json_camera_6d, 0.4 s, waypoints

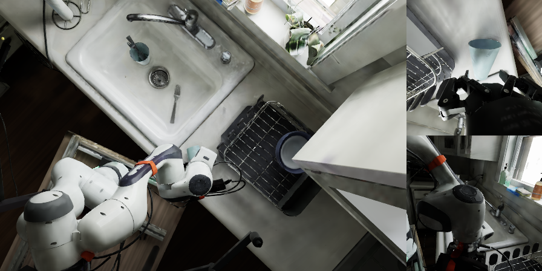R -29 99 1358, -5 -15 99, -95 30 -1, 88. Camera 1629, 0 -4 -100
{"arm": {"position": [-0.029, 0.099, 1.358], "rotation": [0.296, 0.943, 0.155, -0.954, 0.301, -0.008], "gripper": 0.088}}

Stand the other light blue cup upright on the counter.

{"arm": {"position": [-0.029, 0.097, 1.407], "rotation": [0.299, 0.944, 0.141, -0.953, 0.303, -0.014], "gripper": 0.088}}
